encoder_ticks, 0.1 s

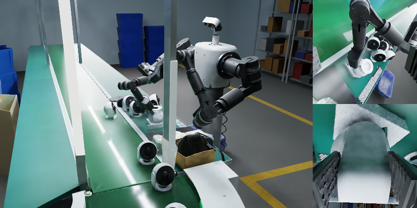R joints -30 101 43 -41 46 127 20, 433 -99 118, -52 -21 -83, 38 -93 -1, 44. L joints 17 75 -49 -106 -77 80 -51, 492 105 436, 24 -79 -56, -55 -59 59, 80. Camera 1034 1676 866, -32 -88 -34, -94 34 0
1712,3203,2539,1583,2572,3493,2274,44,2240,2899,1494,847,1176,2963,1469,80

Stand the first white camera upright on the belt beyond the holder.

1706,3192,2543,1562,2582,3493,2276,0,2240,2899,1494,847,1176,2963,1469,80
